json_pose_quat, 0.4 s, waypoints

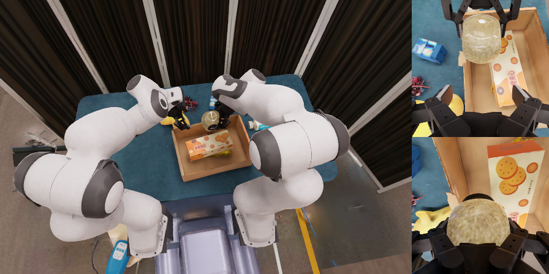R 406 -104 193, -4 49 -87, -100 -8 0, 74. L 393 27 247, 4 -50 -87, -100 -8 0, 85. Camera -185 -22 1155, 46 -3 -88, -8 -100 -1
{"right": {"position": [0.406, -0.104, 0.193], "rotation": [0.172, -0.709, 0.658, 0.186], "gripper": 0.074}, "left": {"position": [0.393, 0.027, 0.247], "rotation": [0.175, 0.709, -0.655, 0.192], "gripper": 0.085}}

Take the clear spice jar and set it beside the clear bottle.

{"right": {"position": [0.390, -0.237, 0.209], "rotation": [0.172, -0.711, 0.654, 0.190], "gripper": 0.034}, "left": {"position": [0.384, 0.071, 0.249], "rotation": [0.175, 0.708, -0.657, 0.190]}}
